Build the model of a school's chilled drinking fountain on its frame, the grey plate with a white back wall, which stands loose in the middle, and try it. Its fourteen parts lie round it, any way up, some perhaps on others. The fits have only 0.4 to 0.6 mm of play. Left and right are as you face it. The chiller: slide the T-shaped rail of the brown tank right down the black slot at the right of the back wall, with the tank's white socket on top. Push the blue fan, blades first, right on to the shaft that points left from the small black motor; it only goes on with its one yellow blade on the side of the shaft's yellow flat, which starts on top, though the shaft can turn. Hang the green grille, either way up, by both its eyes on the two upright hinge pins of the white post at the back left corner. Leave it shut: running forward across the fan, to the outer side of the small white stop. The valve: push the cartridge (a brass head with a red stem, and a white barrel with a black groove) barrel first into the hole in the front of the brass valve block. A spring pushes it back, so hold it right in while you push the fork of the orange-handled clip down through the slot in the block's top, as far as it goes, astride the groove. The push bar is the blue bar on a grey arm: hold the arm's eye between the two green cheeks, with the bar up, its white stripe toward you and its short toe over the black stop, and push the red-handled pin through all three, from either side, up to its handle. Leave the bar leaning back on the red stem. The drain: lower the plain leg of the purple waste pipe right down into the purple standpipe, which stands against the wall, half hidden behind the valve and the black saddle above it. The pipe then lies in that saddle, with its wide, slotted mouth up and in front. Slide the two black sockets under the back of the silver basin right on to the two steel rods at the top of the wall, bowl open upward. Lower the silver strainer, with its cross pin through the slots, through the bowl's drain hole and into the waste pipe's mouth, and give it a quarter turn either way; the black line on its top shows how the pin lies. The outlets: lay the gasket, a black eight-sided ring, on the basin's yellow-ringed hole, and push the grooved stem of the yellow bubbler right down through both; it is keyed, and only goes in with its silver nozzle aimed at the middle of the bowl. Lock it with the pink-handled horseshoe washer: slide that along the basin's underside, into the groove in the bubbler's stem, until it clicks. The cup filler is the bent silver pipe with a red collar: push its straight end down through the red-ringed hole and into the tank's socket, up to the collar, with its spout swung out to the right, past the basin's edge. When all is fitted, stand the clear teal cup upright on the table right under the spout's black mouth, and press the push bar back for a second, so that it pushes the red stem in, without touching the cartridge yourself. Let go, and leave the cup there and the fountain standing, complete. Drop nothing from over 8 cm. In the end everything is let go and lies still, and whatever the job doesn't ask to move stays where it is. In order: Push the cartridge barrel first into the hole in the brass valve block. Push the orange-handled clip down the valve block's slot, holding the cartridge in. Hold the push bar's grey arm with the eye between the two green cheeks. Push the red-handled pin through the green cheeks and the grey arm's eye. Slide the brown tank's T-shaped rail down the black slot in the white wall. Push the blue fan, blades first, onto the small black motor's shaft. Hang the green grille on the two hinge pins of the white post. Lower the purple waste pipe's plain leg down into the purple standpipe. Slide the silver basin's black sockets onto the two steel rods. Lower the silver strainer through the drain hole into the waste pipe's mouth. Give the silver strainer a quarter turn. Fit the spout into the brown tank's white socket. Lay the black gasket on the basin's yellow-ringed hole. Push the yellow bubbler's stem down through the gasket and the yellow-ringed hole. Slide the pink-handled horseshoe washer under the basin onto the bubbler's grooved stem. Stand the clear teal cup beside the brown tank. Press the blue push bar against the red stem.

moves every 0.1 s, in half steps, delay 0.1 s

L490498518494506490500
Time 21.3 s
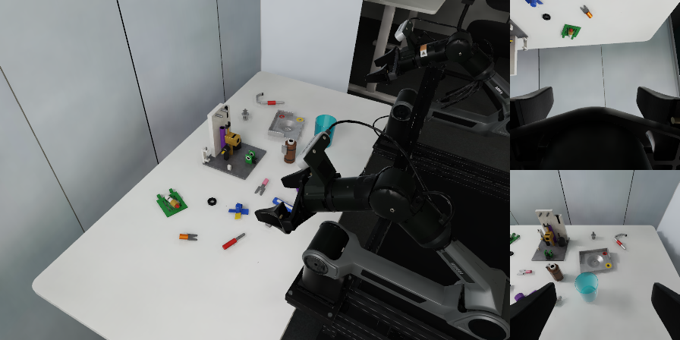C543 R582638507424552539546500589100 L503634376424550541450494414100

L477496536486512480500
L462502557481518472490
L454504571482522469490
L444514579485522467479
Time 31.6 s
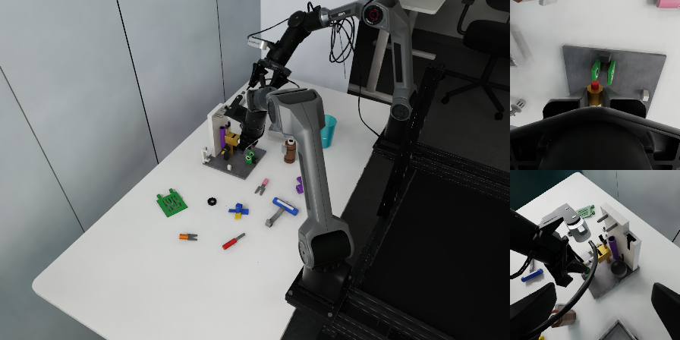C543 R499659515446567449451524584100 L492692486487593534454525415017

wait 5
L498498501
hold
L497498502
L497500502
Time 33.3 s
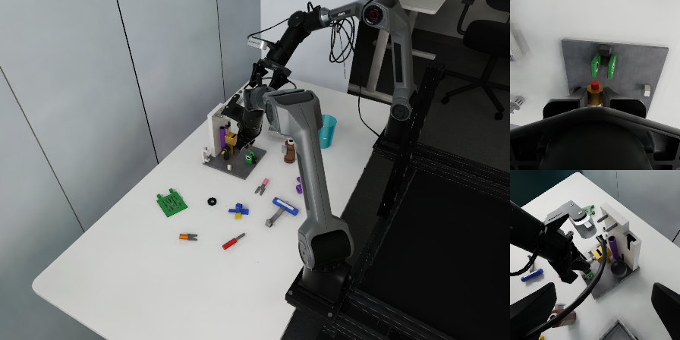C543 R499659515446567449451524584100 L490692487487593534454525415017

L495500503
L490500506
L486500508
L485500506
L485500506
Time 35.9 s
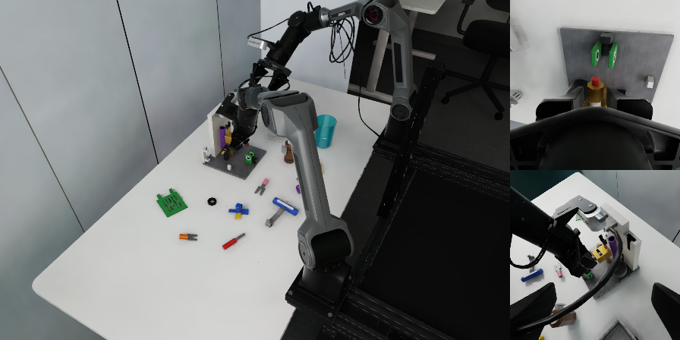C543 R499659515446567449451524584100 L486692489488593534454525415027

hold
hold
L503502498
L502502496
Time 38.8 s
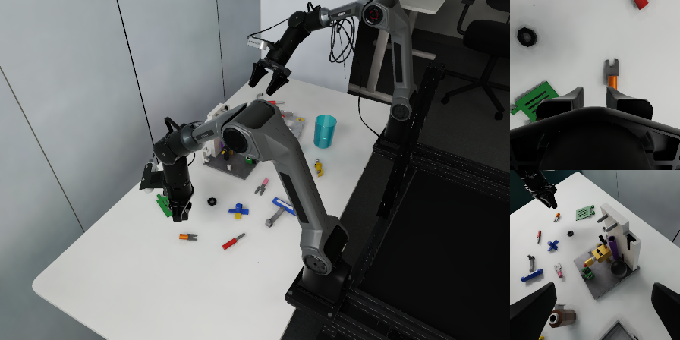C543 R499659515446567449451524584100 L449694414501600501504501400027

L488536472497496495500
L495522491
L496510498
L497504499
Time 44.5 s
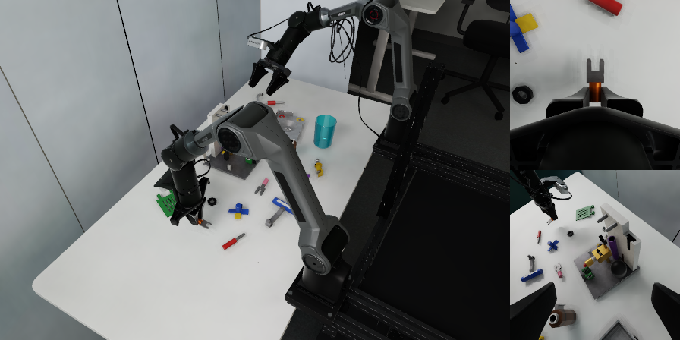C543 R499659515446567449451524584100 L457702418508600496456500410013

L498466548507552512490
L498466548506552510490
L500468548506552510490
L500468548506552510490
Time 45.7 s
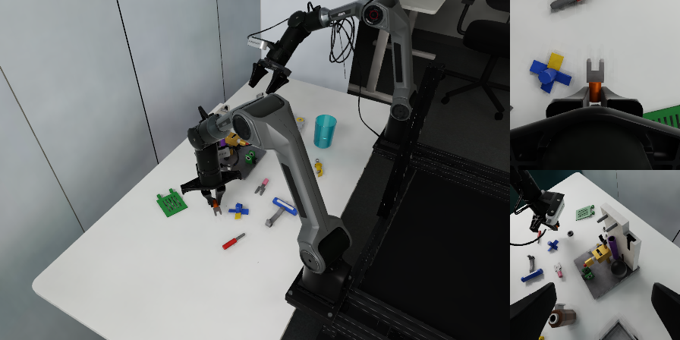C543 R499659515446567449451524584100 L468700432505600494404503472013

L505472553508552509490
L505474553507552508490
L507476552507552508490
L509478551505552509490
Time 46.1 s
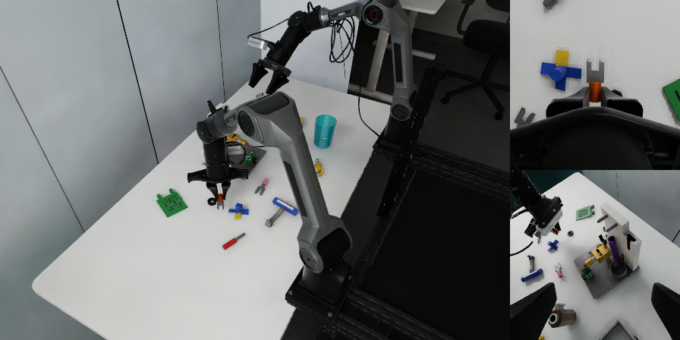C543 R499659515446567449451524584100 L472700437503600495400503499013

L510480550505552509490
L510482552504552507490
L510482552506552506490
L510482552506552506490
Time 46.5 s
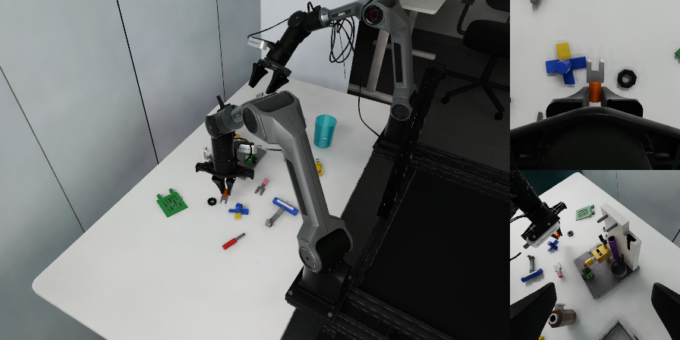C543 R499659515446567449451524584100 L476700443502600494403503526013

L512484553506552506490
L513486555506552506490
L513488555506552506490
L511490554507550508490
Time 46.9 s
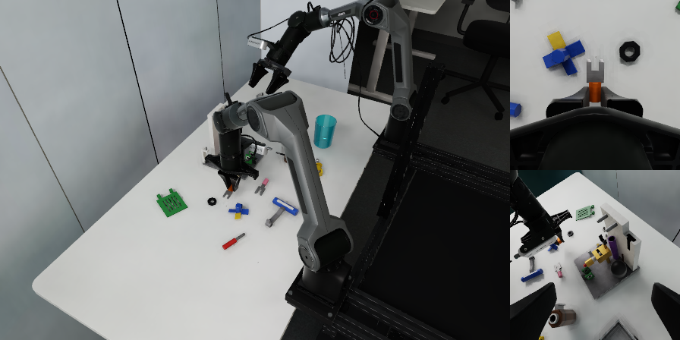C543 R499659515446567449451524584100 L480701448501600494414504551013

L509492555507546508490
L504502551507538508490
L498506548508530507490
L492504542508520507490
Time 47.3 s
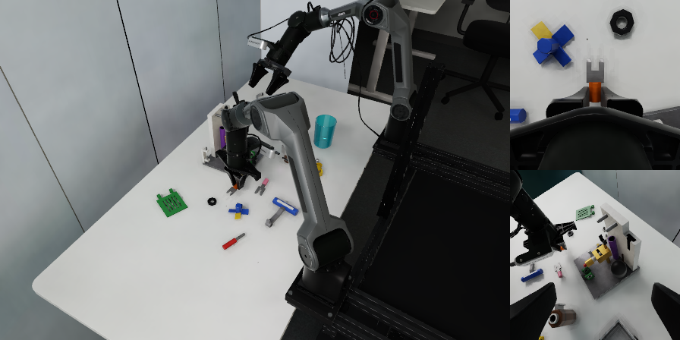C543 R499659515446567449451524584100 L484704452501600493428505569013

L487502538510512508490
L486498536511508507490
L485498534511506507490
L484498532511504507490
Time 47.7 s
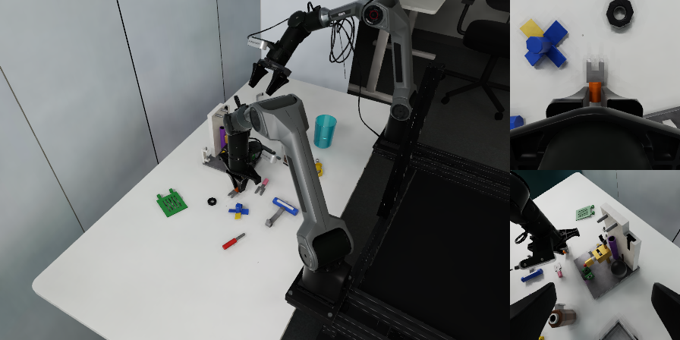C543 R499659515446567449451524584100 L485708453501600492431506573013

L486498531510504508490
L486498531510504508490
L486498531510504506490
L485498530510504506490
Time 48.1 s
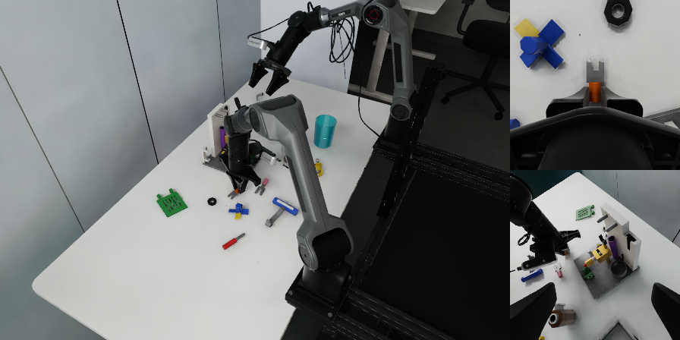C543 R499659515446567449451524584100 L485709453500600492432506573013

L485496530510502506490
L485496530510502506516
L485496530510502506516
L485496530510502506513
L486492524508502507500
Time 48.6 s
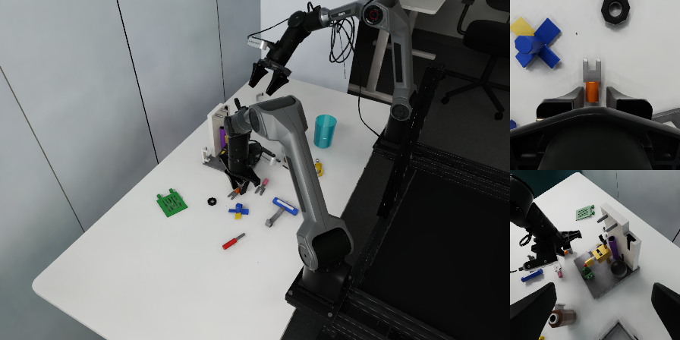C543 R499659515446567449451524584100 L484710454499600493432504574027

L489492520507502505500
L492492514505502504500
L496492509
L498492504
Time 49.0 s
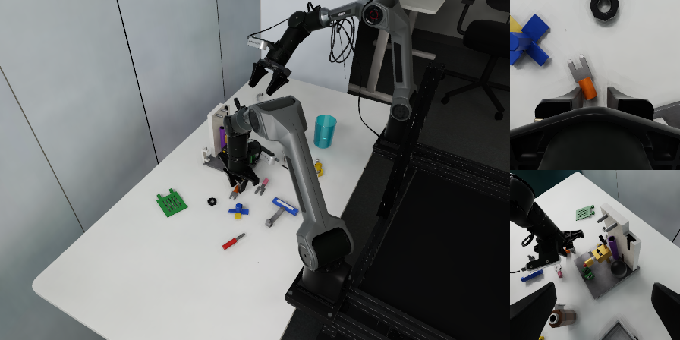C543 R499659515446567449451524584100 L483710456498600497432501574028

L499494503
L501494502
L503496501
L502496499
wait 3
L500480500
L501464497
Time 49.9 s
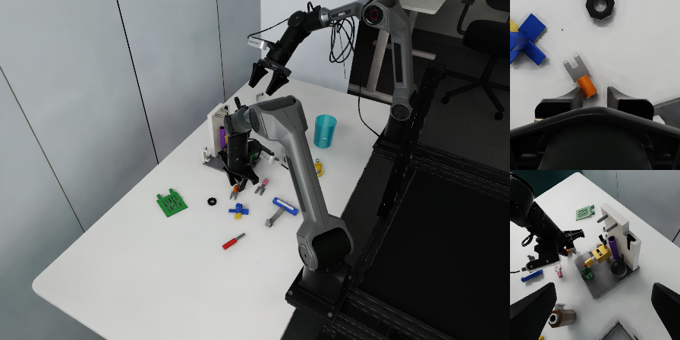C543 R499659515446567449451524584100 L483710457497600497433500574028

L501448495499494498500
L502438492496490498500
L499448487496470498500
L495460484498450497500
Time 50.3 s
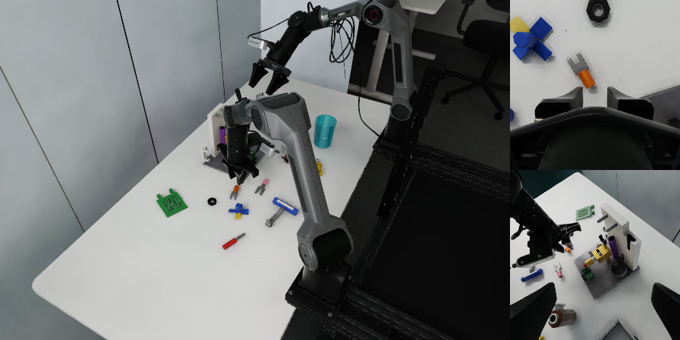C543 R499659515446567449451524584100 L483701457497600498431499573028

L495476480498438497500
L495486480498432497500
L496496481498438497500
L499506482498446497500
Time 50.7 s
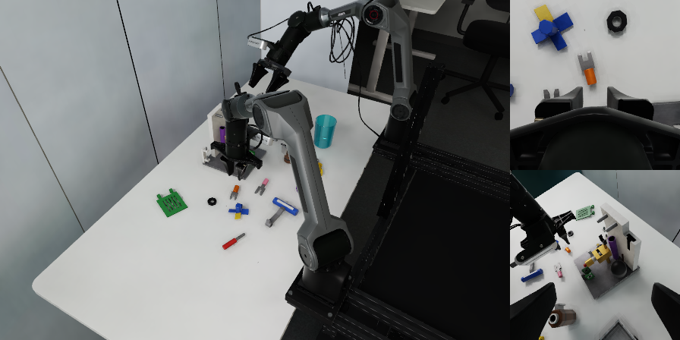C543 R499659515446567449451524584100 L482697456497600497413498549028

L500516484498460497500
L502524487498470497500
L501520490498482497500
L500518493498490497500
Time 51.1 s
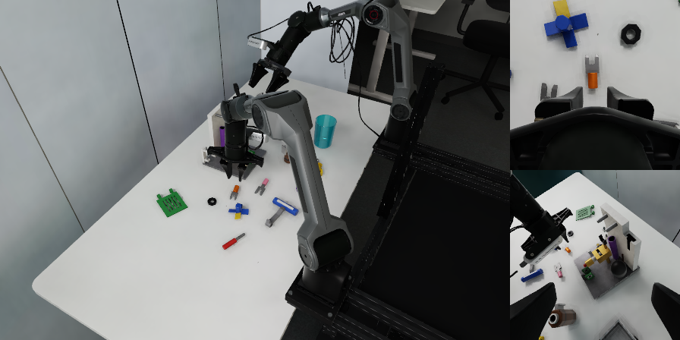C543 R499659515446567449451524584100 L482698455497600496405499531028

L500514493498494497500
L500514493498494497500
L500512493498494497500
L500512493
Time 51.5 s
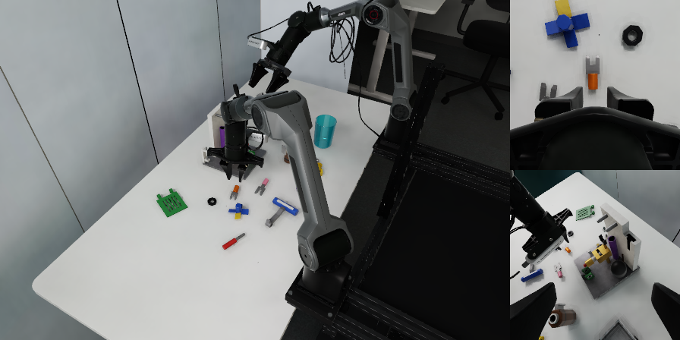C543 R499659515446567449451524584100 L482698454497600495404499529028

L501510495
L502506496
L502504499
hold
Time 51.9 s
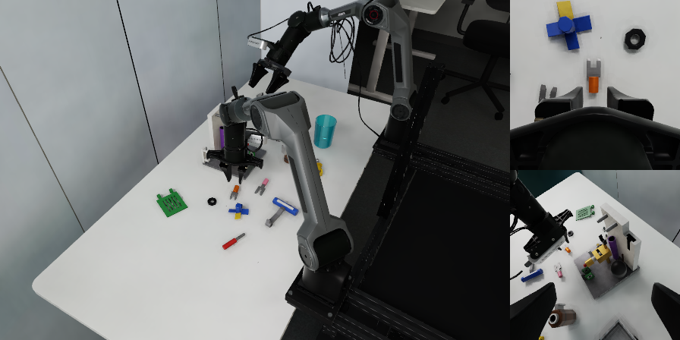C543 R499659515446567449451524584100 L481700454499600495404500527028

hold
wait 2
L501516502
L501528502
L503534501
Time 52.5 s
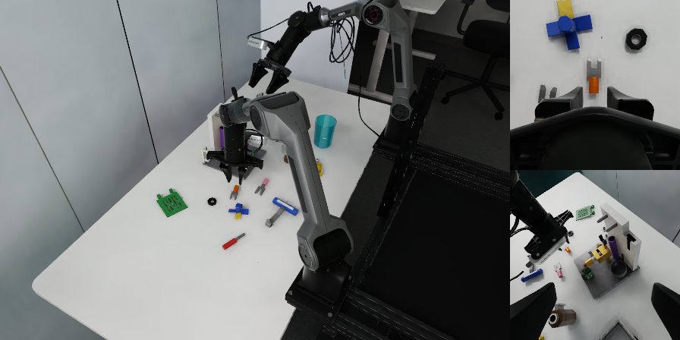C543 R499659515446567449451524584100 L482701454499600495404500527028

L503526501
L503522501
L501518502
L500518500
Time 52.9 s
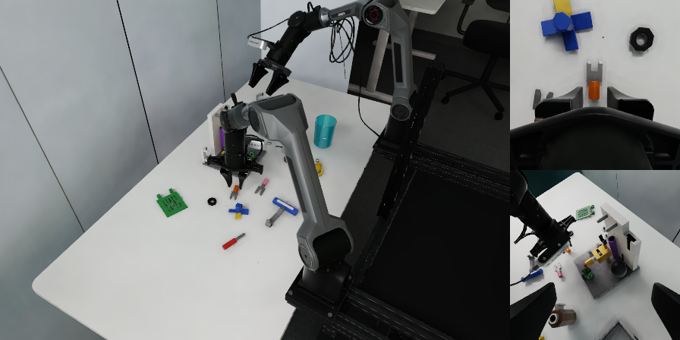C543 R499659515446567449451524584100 L482705454499600495404500526028

L500516500
L500516500
L502516499
L502514499
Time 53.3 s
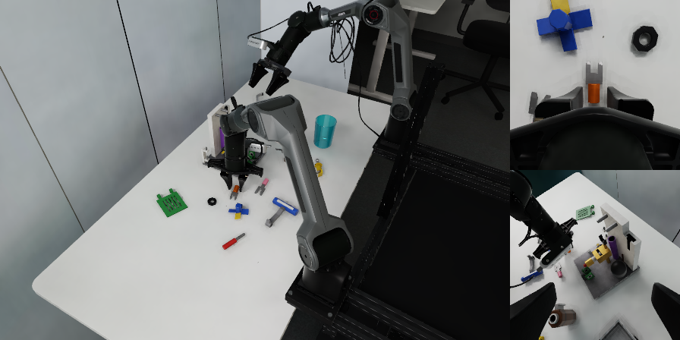C543 R499659515446567449451524584100 L482708454499600495404500526028

L502508499
hold
L500500500501502502472
L500500500501502502472
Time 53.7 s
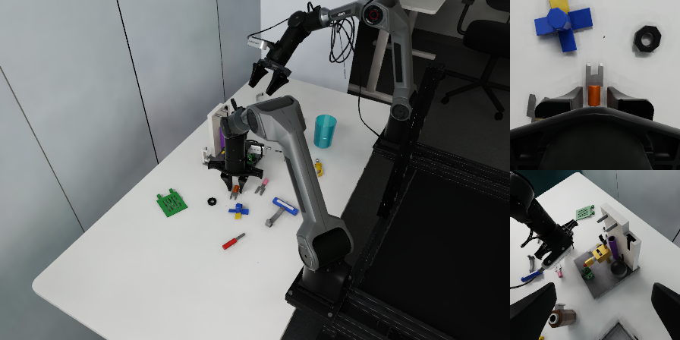C543 R499659515446567449451524584100 L482710454499600495404500526022

L500500500500502500485
L500500500500502500488
L500500500500502500488
L500500500500502500488
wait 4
L499482498
L501466497499498498490
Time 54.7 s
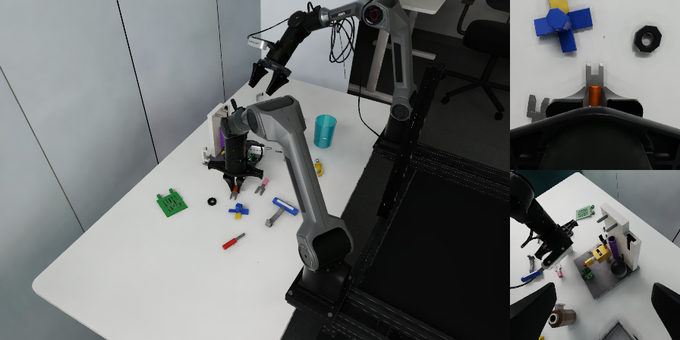C543 R499659515446567449451524584100 L482710454499600495404500527013

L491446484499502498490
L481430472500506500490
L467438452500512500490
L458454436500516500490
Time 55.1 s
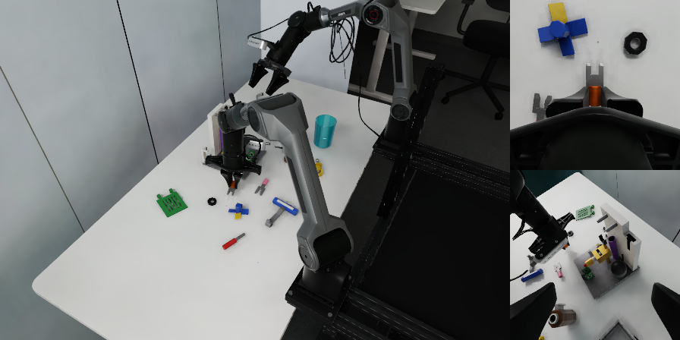C543 R499659515446567449451524584100 L480704452499600496404500529013

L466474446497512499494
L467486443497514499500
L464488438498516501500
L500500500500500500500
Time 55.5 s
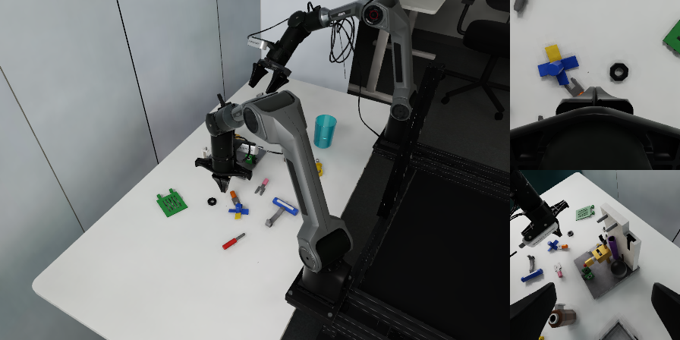C543 R499659515446567449451524584100 L474699442499600495407501536000

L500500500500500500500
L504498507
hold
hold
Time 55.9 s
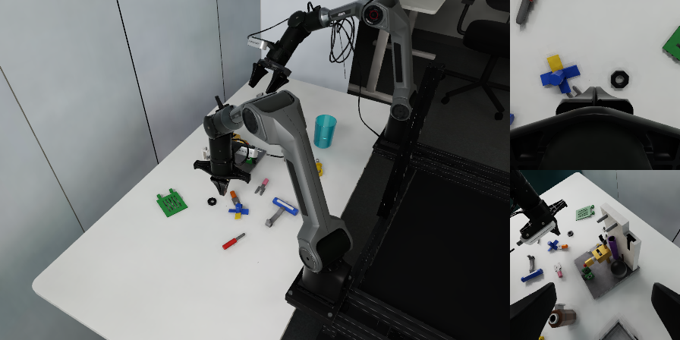C543 R499659515446567449451524584100 L473699440500600495407501537000

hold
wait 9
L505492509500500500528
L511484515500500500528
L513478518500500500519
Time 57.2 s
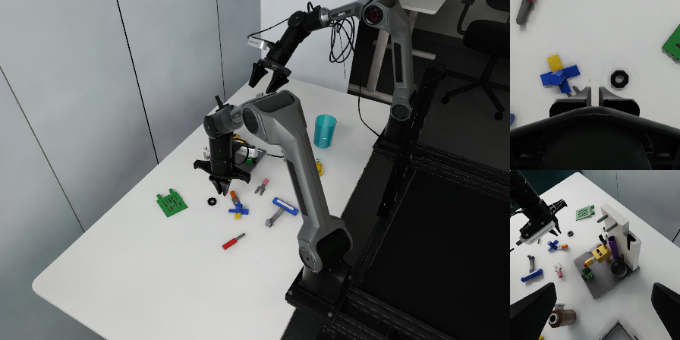C543 R499659515446567449451524584100 L473698440499600495407501538017

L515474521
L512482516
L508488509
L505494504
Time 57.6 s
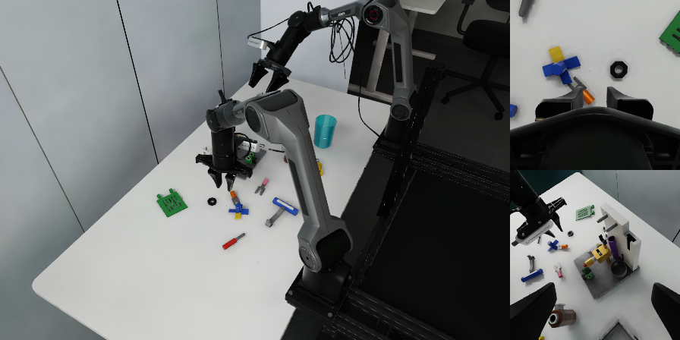C543 R499659515446567449451524584100 L475696443499600496408501538027

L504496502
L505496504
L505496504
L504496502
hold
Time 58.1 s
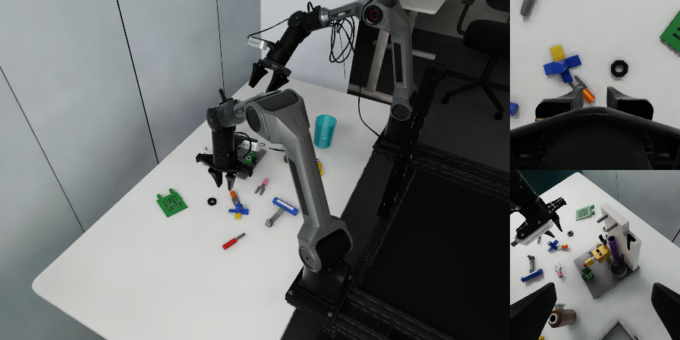C543 R499659515446567449451524584100 L475695443499600495408501538027

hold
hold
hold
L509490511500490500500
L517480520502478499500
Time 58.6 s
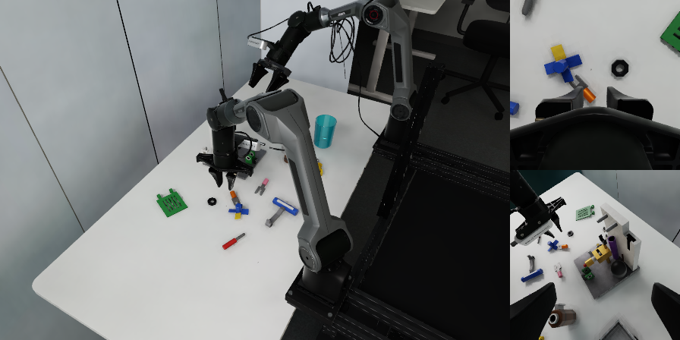C543 R499659515446567449451524584100 L475695443499600495407501537027

L518482522502458499500
L517488518502444499500
L513502511501434497500
L511508507501430497500
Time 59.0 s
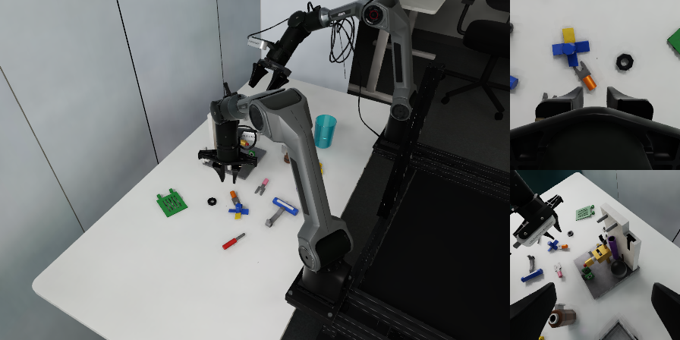C543 R499659515446567449451524584100 L477692446500600495402500520027

L508516507501434497500
L506522506499440498500
L505532504499450498500
L503536505500458500500
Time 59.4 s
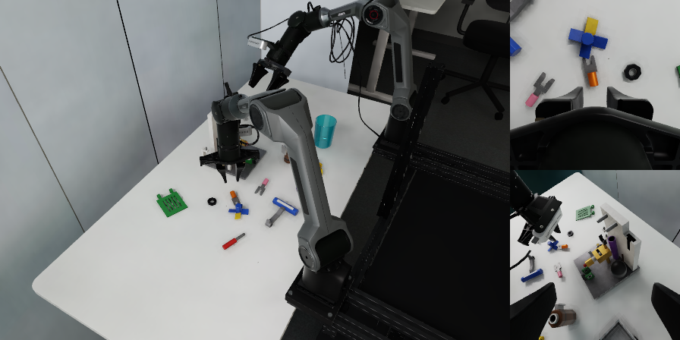C543 R499659515446567449451524584100 L479693447501600495402501480027

L503540505500470500500
L502542503502480499500
L503536501500490500500
L501526497
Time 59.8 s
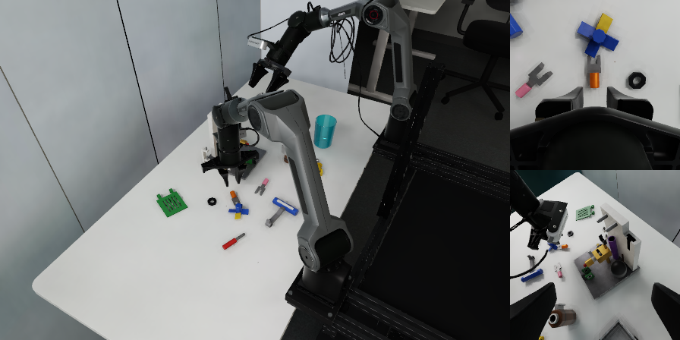C543 R499659515446567449451524584100 L479696448502600496407500464027

L501518497
L502514496
L502514496
L500516496
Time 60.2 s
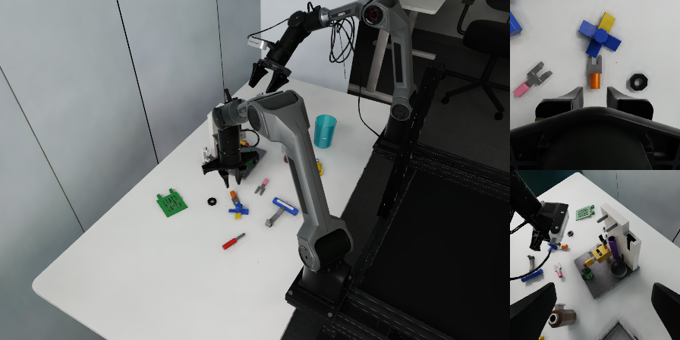C543 R499659515446567449451524584100 L480698448502600496407500462027

L500514496
L501508497
hold
hold
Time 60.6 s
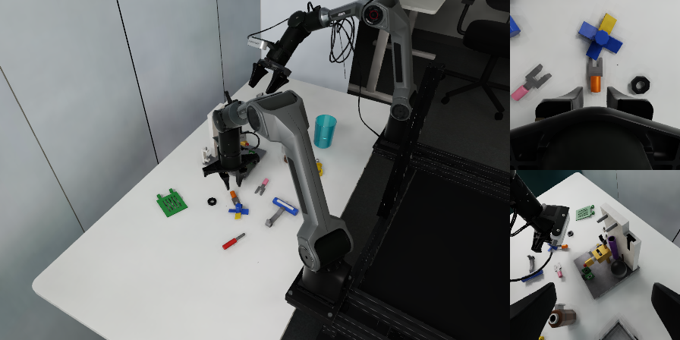C543 R499659515446567449451524584100 L480700448502600496407500462027

hold
L497516499
L496528498
L495536496
L495528496
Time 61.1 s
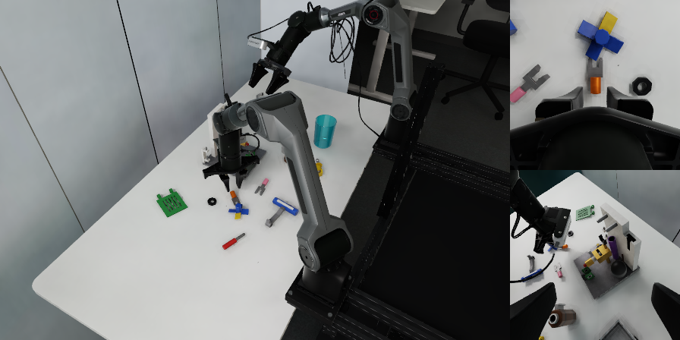C543 R499659515446567449451524584100 L480702448502600496407500462027

L496522498
L495518499
L495516499
L496516498
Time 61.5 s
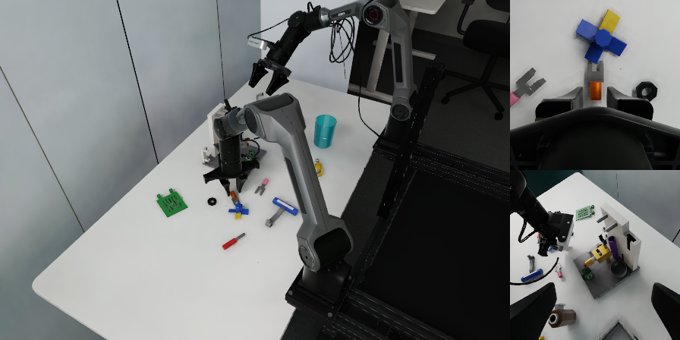C543 R499659515446567449451524584100 L480706448502600496407500462027

L496516498
L496516498
L496514498
L496508498
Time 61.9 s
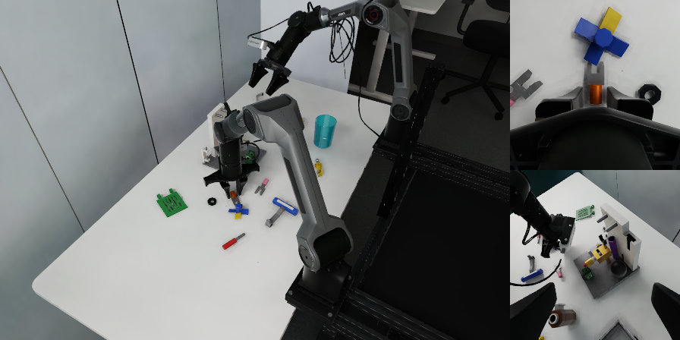C543 R499659515446567449451524584100 L480709448502600496407500462027

L497504499
L497500499500500500473
L496500498500500500473
L496500498500500500486
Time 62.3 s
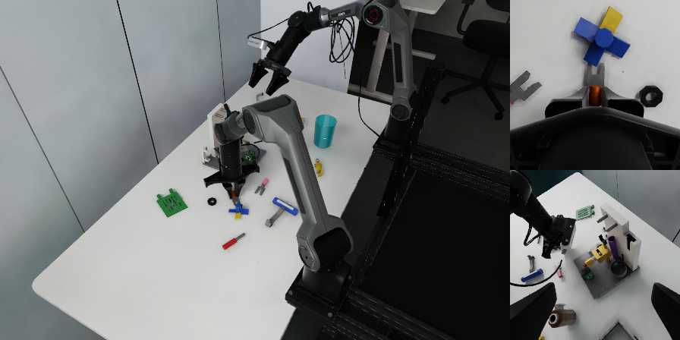C543 R499659515446567449451524584100 L480710448502600496407500462014

L496500498500500500488
L497500499500500500488
L497500499500500500488
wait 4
L499484510
L497468518498504501490
L485450518500512500490
L476440510500518500490
L470446488500532500490
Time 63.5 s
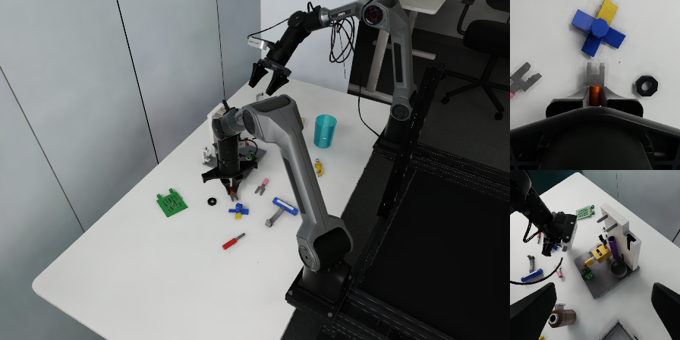C543 R499659515446567449451524584100 L478706450502600496406500465013

L464452470501540502490
L463464457500548504490
L467472447499550503490
L471480443499552503490
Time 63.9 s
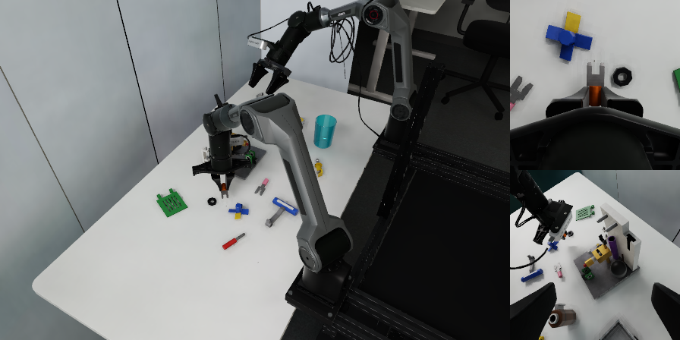C543 R499659515446567449451524584100 L473700445501600496401501486013

L471484443499552503490
L472488444500552504490
L475490445500550504490
L479492445500550504490
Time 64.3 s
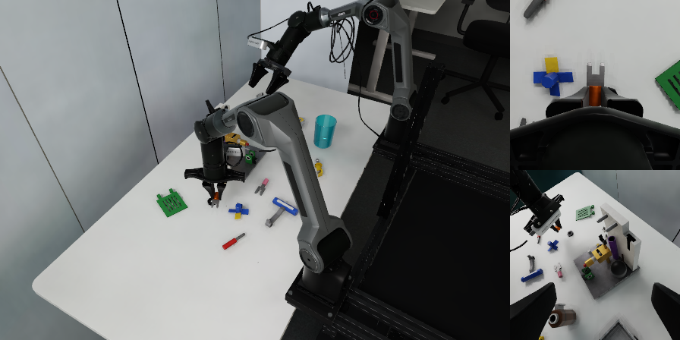C543 R499659515446567449451524584100 L469699435501600495401502514013

L481496444500550504490
L483502447500550504490
L484506449499548503490
L488518460499538503490
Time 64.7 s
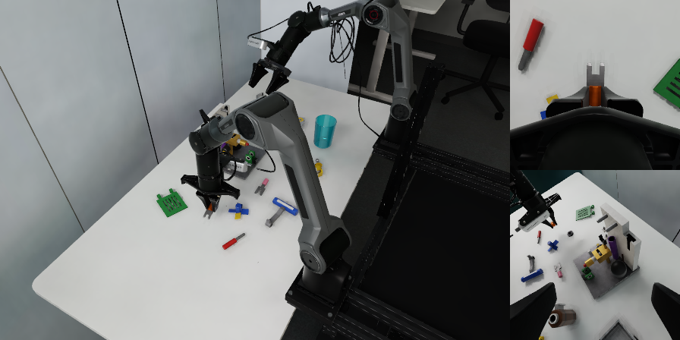C543 R499659515446567449451524584100 L466700426500600495408502540013

L491524473499526503490
L493526483499518503490
L495526491501510502490
L500526496500506500490
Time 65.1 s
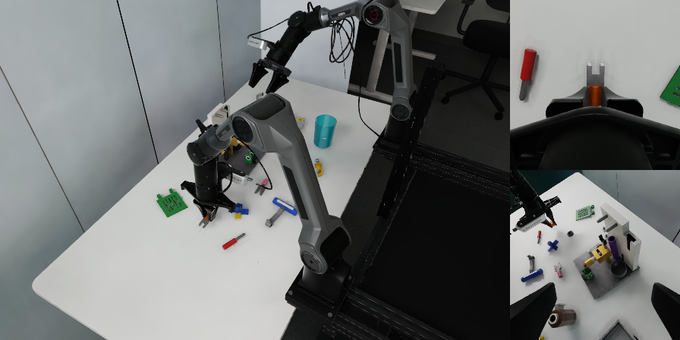C543 R499659515446567449451524584100 L465704421498600496415501553013

L501522497
L502520499
L502518499
L502518499
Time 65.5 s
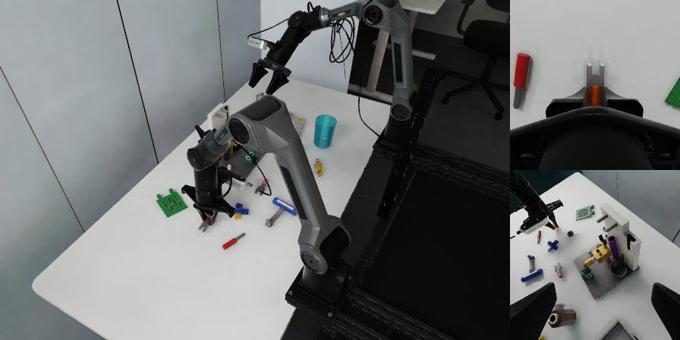C543 R499659515446567449451524584100 L464707421498600496416501554013

L503518498
L502512496
L502506496
L502502499498500501516
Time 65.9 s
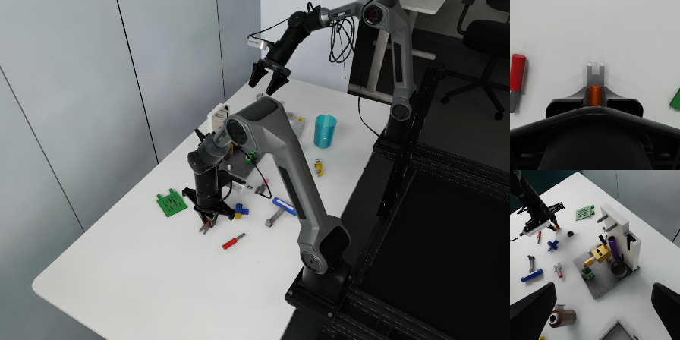C543 R499659515446567449451524584100 L464710421498600496416501554013

L502500499498500501516
L502500499498500501512
L501500497
L502500499
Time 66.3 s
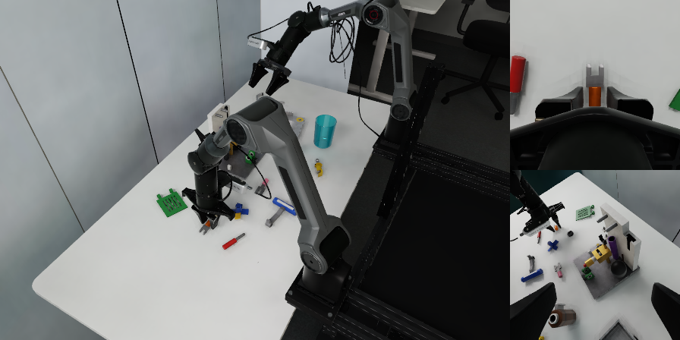C543 R499659515446567449451524584100 L464710421498600496416500555028

L502500499
hold
hold
hold
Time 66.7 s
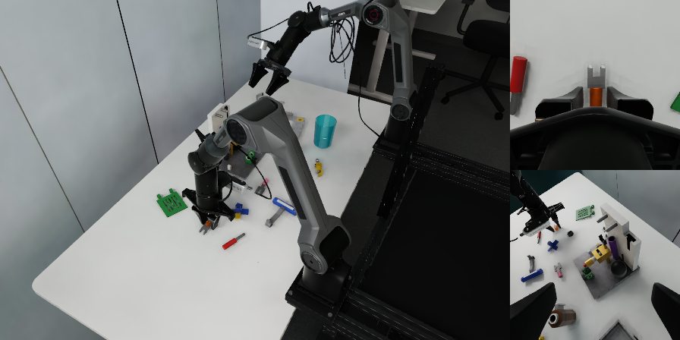C543 R499659515446567449451524584100 L464710420498600495416501554028

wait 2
R499496487492510491500 L502482499
R496494470483518482500 L503466501
R492494454471532471500 L503450501
R488492440464538463500 L507440500
R484496433460544456493 L523432496501502497500
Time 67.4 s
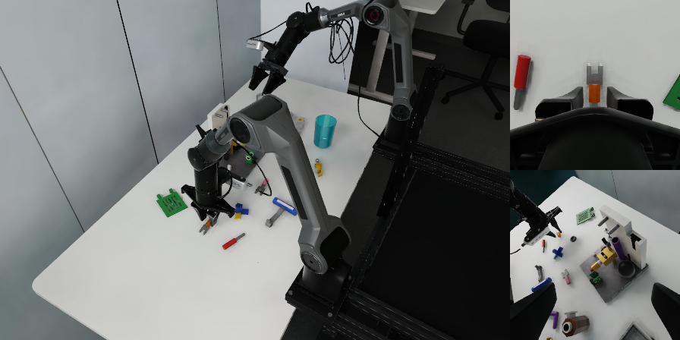C543 R498658511447567448464537585100 L464705421496600496416499554028

R483500431459546454493 L538424494502504499500
R480502430459548454487 L569412487505508501500
R476502431460548456490 L596406481508508502500
R473506430462550455486 L612408474513510502500
